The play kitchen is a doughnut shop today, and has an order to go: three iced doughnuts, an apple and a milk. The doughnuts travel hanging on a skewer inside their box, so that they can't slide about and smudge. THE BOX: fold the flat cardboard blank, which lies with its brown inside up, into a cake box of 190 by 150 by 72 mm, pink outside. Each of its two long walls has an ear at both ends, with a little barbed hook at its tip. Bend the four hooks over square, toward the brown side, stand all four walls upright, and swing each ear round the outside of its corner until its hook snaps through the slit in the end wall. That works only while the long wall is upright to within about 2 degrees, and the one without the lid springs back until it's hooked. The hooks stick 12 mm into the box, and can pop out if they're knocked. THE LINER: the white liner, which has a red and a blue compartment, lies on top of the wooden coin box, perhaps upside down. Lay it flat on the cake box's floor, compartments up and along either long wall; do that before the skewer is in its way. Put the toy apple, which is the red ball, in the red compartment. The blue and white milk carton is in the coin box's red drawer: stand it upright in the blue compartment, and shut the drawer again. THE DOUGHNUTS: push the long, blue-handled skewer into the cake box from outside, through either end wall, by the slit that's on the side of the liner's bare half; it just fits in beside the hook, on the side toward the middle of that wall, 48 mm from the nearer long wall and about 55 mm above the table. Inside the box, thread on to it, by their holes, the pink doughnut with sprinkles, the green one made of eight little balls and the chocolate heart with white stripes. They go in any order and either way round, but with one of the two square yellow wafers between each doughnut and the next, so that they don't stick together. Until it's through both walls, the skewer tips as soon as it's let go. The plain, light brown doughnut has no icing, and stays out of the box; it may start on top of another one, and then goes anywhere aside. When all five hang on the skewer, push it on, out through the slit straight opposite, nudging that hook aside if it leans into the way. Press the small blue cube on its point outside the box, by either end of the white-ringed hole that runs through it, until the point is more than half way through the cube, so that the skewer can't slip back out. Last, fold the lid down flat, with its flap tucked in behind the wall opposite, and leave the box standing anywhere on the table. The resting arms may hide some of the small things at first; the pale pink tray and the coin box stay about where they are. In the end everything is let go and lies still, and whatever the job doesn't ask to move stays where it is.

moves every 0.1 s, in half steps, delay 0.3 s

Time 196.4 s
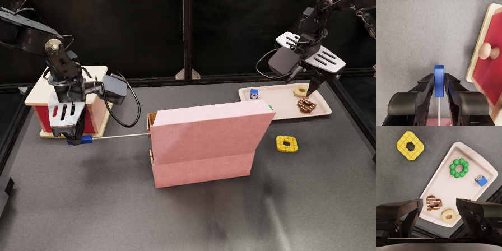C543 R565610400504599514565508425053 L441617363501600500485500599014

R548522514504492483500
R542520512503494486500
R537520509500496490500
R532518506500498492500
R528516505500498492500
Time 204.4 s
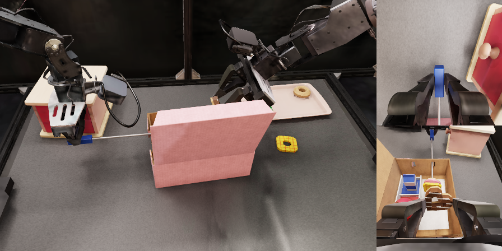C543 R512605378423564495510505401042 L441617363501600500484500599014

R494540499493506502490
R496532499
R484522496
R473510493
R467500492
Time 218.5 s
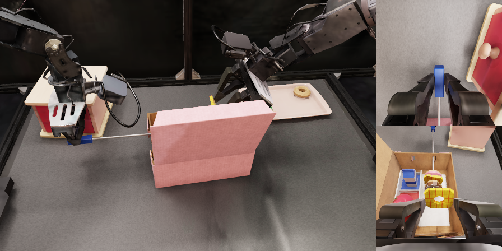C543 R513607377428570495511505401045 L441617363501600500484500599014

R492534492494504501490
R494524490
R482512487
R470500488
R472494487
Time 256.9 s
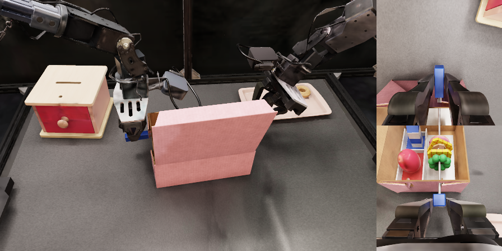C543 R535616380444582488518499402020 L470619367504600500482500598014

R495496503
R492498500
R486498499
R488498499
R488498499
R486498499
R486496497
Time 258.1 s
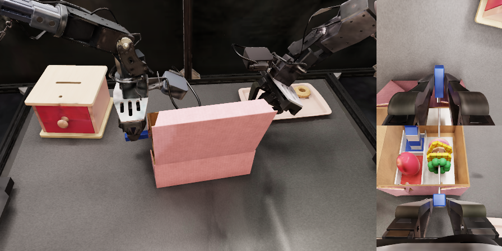C543 R532616380444582489518499402020 L470619368503600500482500598014

R494496499
R496498499
hold
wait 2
R498500500500500500515 L500502500500502500519
R500500500500500500515 L500502500500502500519
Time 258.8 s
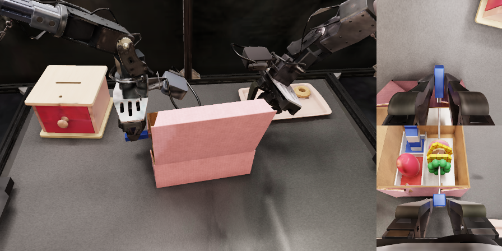C543 R532616380444582489518499402020 L470619368503600500482500598014

R502500500500500498512 L500502500500502500515
R506504501
R509492504 L500470502500500502500
R512476503 L500440502499500506500
R507474504 L503440503
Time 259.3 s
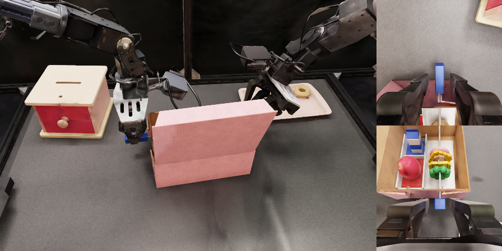C543 R531616379443582489518499402033 L470619367504600500483500599031

R509468506 L505460505502472500500
R510464509 L505478505502444499500
R504446499499514496500 L504486507503410497500
R498434493496528491500 L506486508503388497500
R492436484495534488500 L506486510503378497500
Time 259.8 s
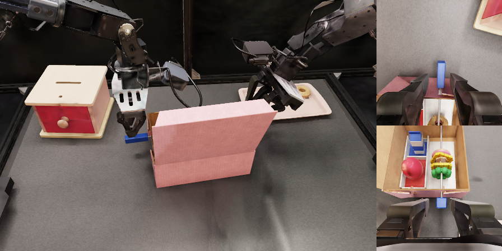C543 R532612379445582488519498402033 L470613367499600498473502596031

R489442479495534486500 L504488509502376499500
R490448481495536486500 L501488513502376499500
R488450481496536484500 L499488512502374499500
R488450481496536484500 L497490512502374499500
R486450480498536485500 L496492509502376500500
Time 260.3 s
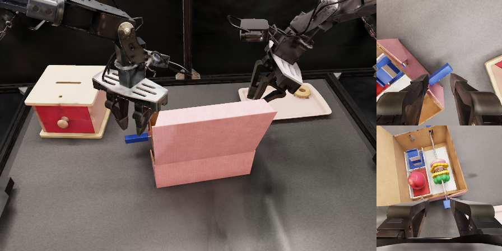C543 R531600376450586495493490401033 L471613366500600499408500539031

R487450478495536486500 L496494507502376500500
R485450478495536486500 L494494509502376500500
R485454478495538486500 L494496507502378500500
R483458475496538484500 L492496506502380500500
R481460475494538484500 L492496506502390500500
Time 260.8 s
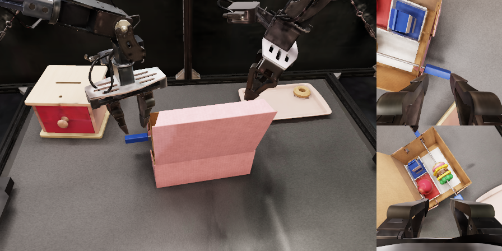C543 R528590370460592502462486409033 L472612367500600500418500443031

R480464472494538484500 L492496506500398502500
R482464473494538484500 L493496504500418502500
R480466470494538484500 L493496502500432502500
R479466470494538484500 L493512502500460502500
R479468468494538484500 L493528502500484500500
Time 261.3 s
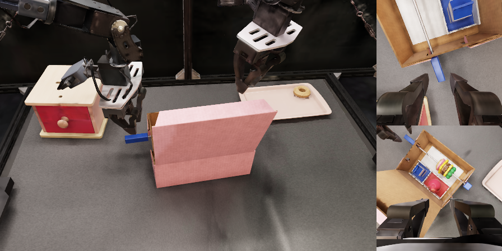C543 R524581362473596505433485427033 L472612368500600500493500400031

R479470468494540484500 L494538501
R478474466494540484500 L493546502
R478478466494538484500 L493542502
R479482466493534486500 L491534502
R485488476496526491500 L489524501
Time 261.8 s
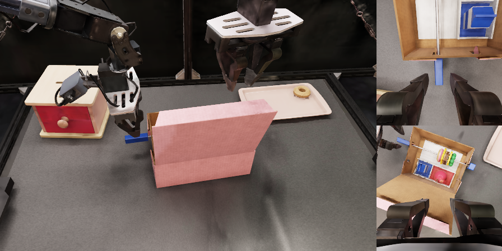C543 R520575353487599504413490452033 L472615368502600501515500401031

R486492482499518494500 L490516500
R487496485499514496500 L490512500
R489498487499512496500 L492510500
R492500490500510498500 L489510501499498506500
R493498494500508498500 L489510501
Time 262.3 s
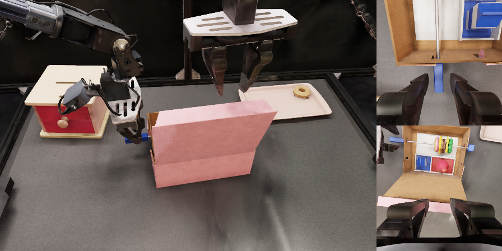C543 R516572346496600501404496473033 L472619368502600501515501401031

R493498494500508498500 L494506501
R493498494500508498500 L496504501
R493498494502508499500 L496502501
R495498495502506499500
hold
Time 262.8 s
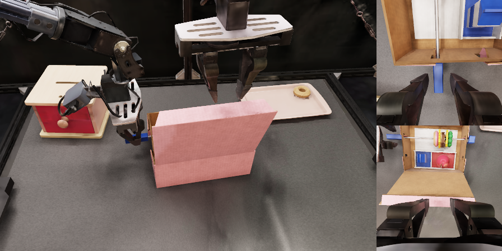C543 R514573343499600499402498479033 L471620368500600500516500401031

R499496506
R501496506
R501496506
R501496506
R501498504
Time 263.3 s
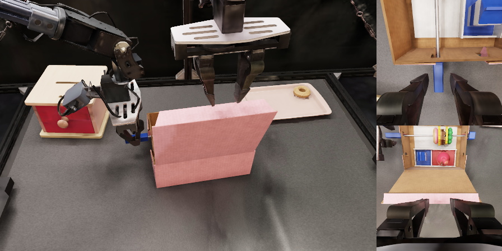C543 R514573341500600498402499482033 L471620368499600500516500401031

hold
hold
hold
hold
R500506500 L502500499500500500469
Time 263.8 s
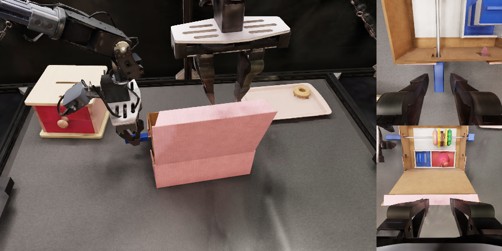C543 R514573342500600500402500482033 L471620368499600500516500401031

R500512500 L502498500500500498469
R500516500 L500500500500500500482
R502520500 L500500500500500500487
R503522503 L502498499500500500487
R504522501 L502498500500500500487
R506516501
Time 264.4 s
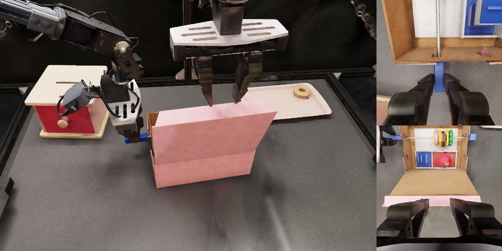C543 R513574342499600500402499482033 L471620368499600500516500401014

R505510503
R505490497
R505472489
R501472471
R497478460
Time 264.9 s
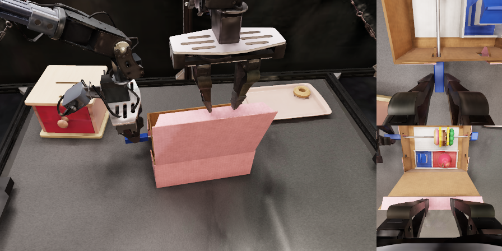C543 R513577342499600500402499482033 L471620368499600500516500401014

R496490458
R496498466
R495502472
R494504476
R495504478
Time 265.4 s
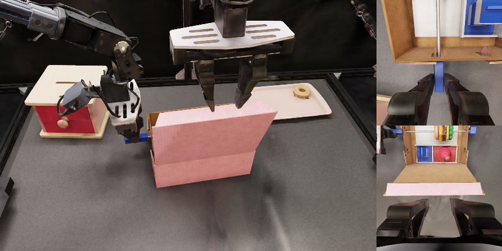C543 R513572336499600500402499483033 L471620368499600500516500401014

R497504481
R498502483
R498504485
R498504483
R497506487
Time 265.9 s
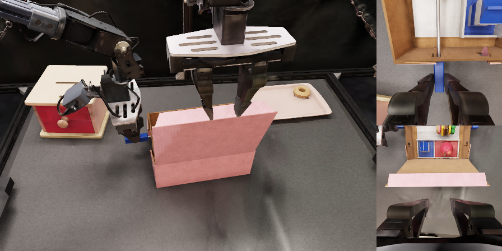C543 R512572332499600500402499483033 L471620368499600500516500401014

R497504489
R498504493
R499502496
R499504496
R499504498
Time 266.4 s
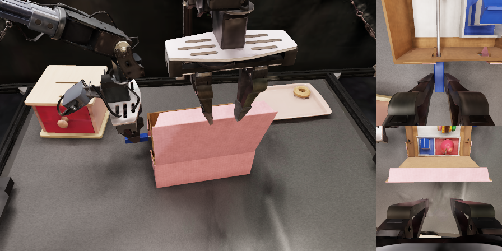C543 R512572330499600500402499483033 L471620368499600500516500401014

R499504498
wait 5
R500518500
R501536496
R505548497
R507550498
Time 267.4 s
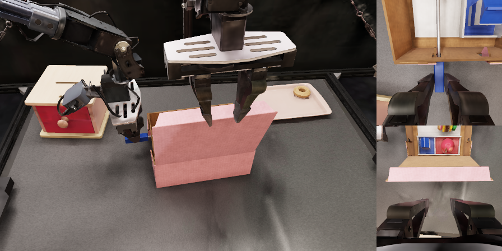C543 R512572329499600500402499482033 L471620368499600500516500401014

R503534523
R496520549
R493510568
R492508584
R491512586
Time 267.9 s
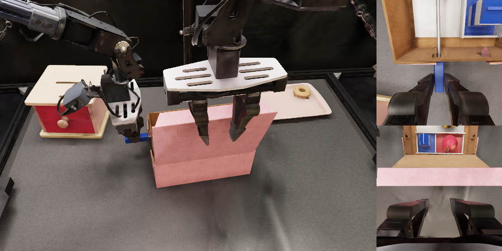C543 R511581330499600500402499481033 L471620368499600500516500401014

R488512590
R487514596
R486518599
R489514580
R490524576
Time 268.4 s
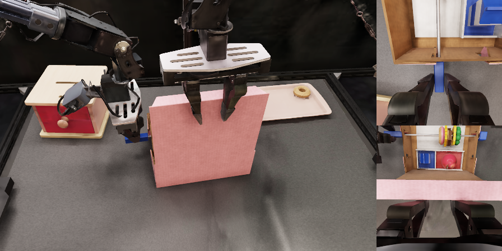C543 R509583344500600499402499480033 L471620368499600500516500401014

R487532577
R490530574
R492538574
R492550574
R494546566
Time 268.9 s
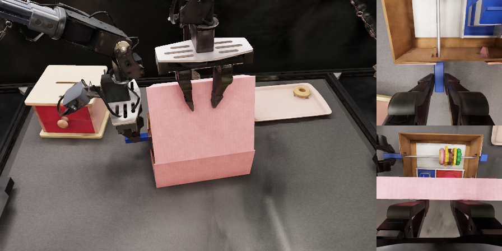C543 R506589357500600499402500480033 L471620368499600500516500401014

R500554560
R502560552
R505562547
R505556536
R508550527
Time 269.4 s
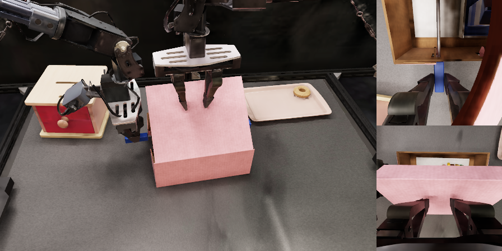C543 R503598367498600499402498481033 L471620368499600500517500401014

R511544523
R510536519
R510532517
R512528517
R513526515
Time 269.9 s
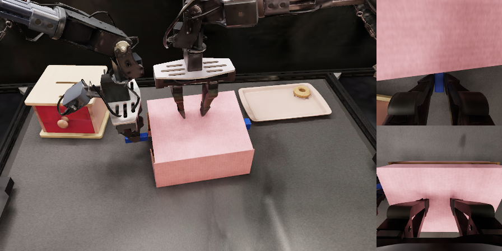C543 R502607371498600500402498482033 L471620368499600500517500401014

R511526515
R510530517
R510532517
R510534517
R512534517
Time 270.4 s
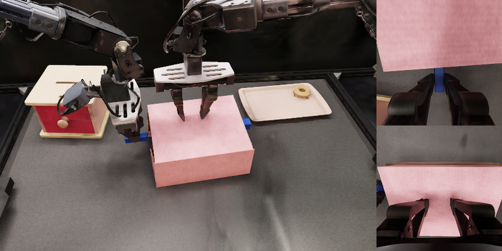C543 R502609372497600500402497482034 L471620368499600500517500401014

R512534517
R512532517
R513534515
R512532517
R513532515
R512532517
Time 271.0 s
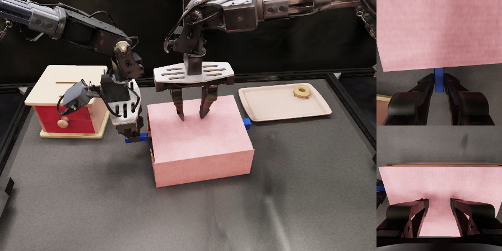C543 R502609372496600500402496482034 L471620368499600500517500401014

R513532515
R512532517
R513532515
R512532517
R512532517
R513532515
R509518513499500496526
R508506508499500494526
R513494507500502492515
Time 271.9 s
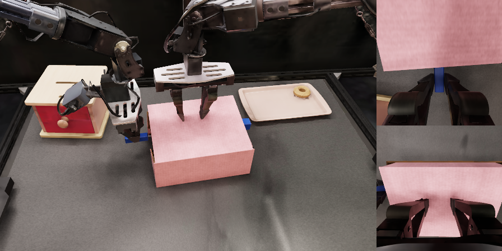C543 R502609372496600500402496482034 L471620368499600500517500401014

R511486505500502492500
R511476507499518494500
R512466511497534495500
R513464514497544495500
R513462515497546497500
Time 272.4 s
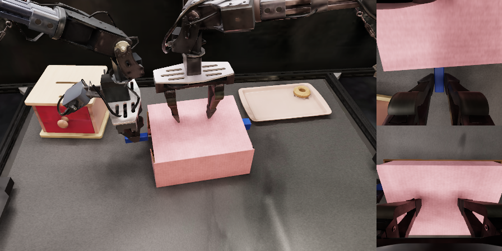C543 R503608371500600499402500483059 L471620368499600500517500401014

R512464519497546497500
R509464521497546497500
R503466521497546497500
R501476523497546495500
R498484524495546495500
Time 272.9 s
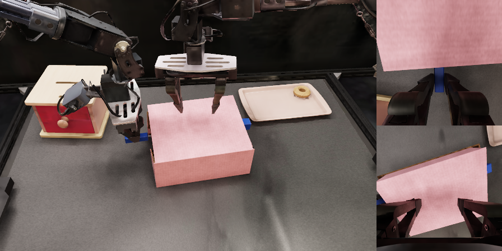C543 R505603372504600496401505515059 L471620368499600500517500401014

R498486524495546495500
R498486524495546495500
R498486524495546495500
R497486522497546495500
R497488522497546495500
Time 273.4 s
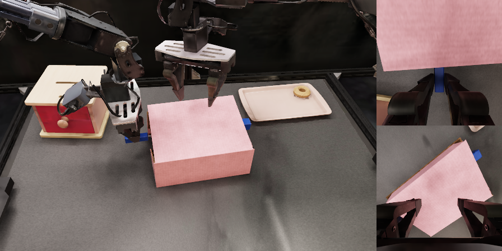C543 R504599374506599491413509548059 L471620368499600500517500401014

R497490522495546495500
R499492522495548495500
R501494521495548495500
R501494521495546495500
R500494518495546495500
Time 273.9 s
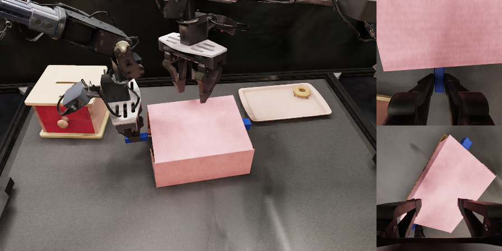C543 R502598376507599486435515575059 L471620368499600500517500401014

R499496520495546495500
R500496518495546495500
R501496521495546495500
R502494517497530497500
R503494513498514500500
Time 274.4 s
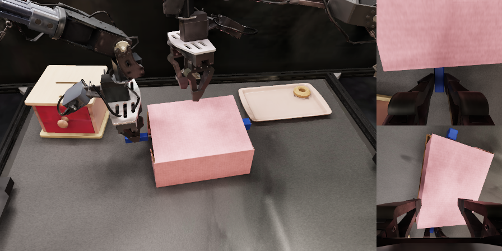C543 R501598379505598481466519592059 L471620368499600500517500401014

R506492510
R504492509
R506492510
R506494510
R504494509
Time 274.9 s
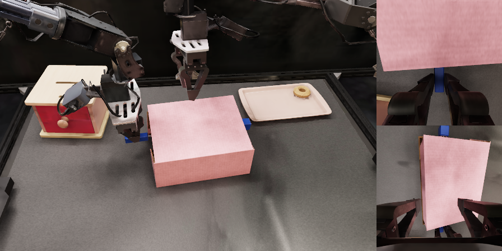C543 R500599380504598479481521596059 L471620368499600500517500401014

R503494505
R502494500
R500494500
R500494500
R500496500
hold
hold
R500496500
hold
R500496500
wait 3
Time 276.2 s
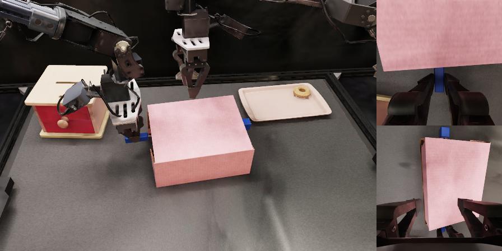C543 R501598381504598479482522596059 L471620368499600500517500401014

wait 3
R500522500
R500542500
R500550500
R502550500
R502536500
R502530500
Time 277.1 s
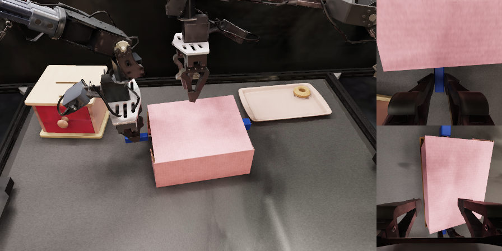C543 R501602381504598479483522596059 L471620368499600500517500401014

R500528500
R500522500
R503516495
R505512487
R503506488
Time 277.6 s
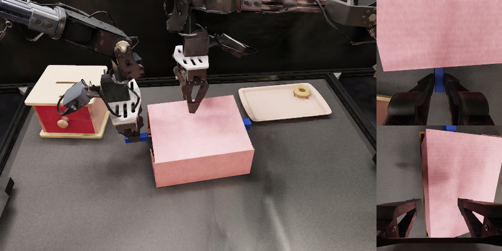C543 R500608381503598479483521596059 L471620368499600500517500401014

R500500490
R501500486
R500500484
R500500482
R499500477
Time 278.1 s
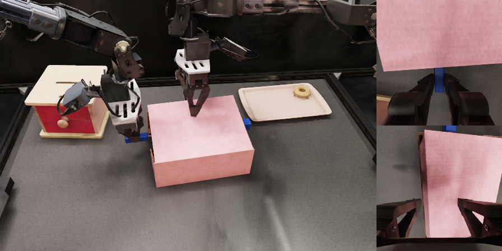C543 R502610380503598479483522596059 L471620368499600500517500401014

R499502479
R498500483
R498500483
R496502483
R496502483
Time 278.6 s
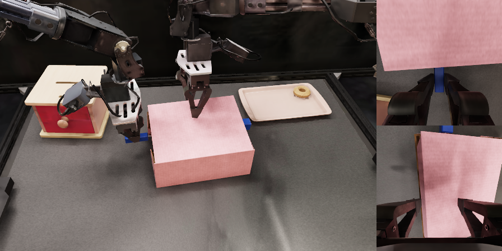C543 R502610379503598479483521596059 L471620368499600500517500401014

R497502487
R498502491
R498502491
R500502492
R498502491
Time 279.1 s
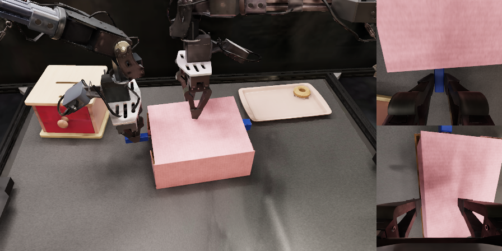C543 R502610378503598479483521596059 L471620368499600500517500401014

R499502494
hold
hold
hold
hold
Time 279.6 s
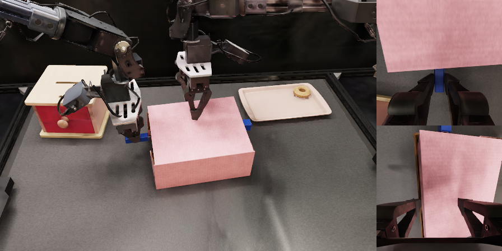C543 R502610377504598479483521596059 L471620368499600500517500401014

hold
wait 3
R498502500508500500500
R498504500514500501500
R500504502520500503500
R501508504520500503500
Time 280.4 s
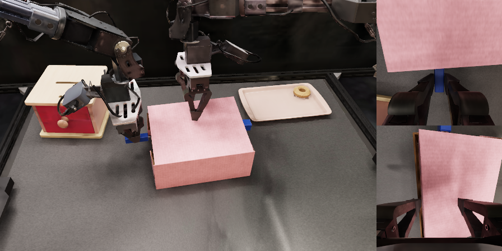C543 R502610377504598479483521596059 L471620368499600500517500401014

R502508507520500503500
R502512509520502503500
R501516513516502502500
R502520517512502501500
R502522515507500498500
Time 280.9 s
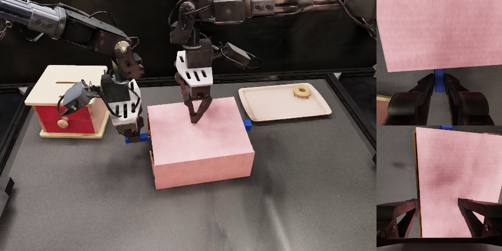C543 R501610376501600492481508598060 L471620368499600500517500401014

R502524517507502498500
R503526519507502498500
R503526519507502498500
R503522519
R504520517
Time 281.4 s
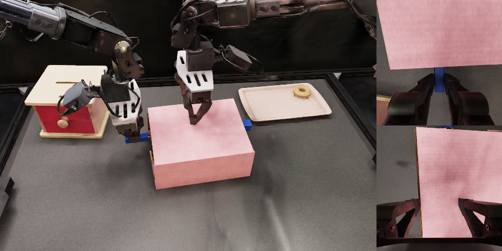C543 R501610376499600498481501598061 L471620368499600500517500401014

R506520518
R506520518
R506518516
R507512514
R507508514
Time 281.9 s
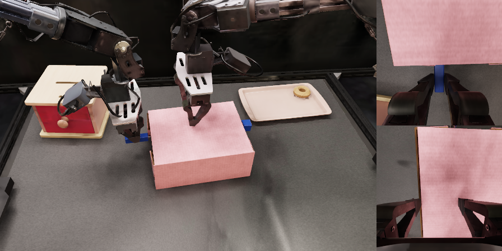C543 R500611377498600500481500598060 L471620368499600500517500401014

R505504512
R505504512
R505504512
R505504512
R506506510
R505506512
R505504512
R505504512
R505504512
R504504509
R505504512
R506506510
R505504512
R504504509
R505504512
R503492505 L498502500500500500519
R500478500 L500500500500500498519
R516454500 L498502500500500500515
R531432501
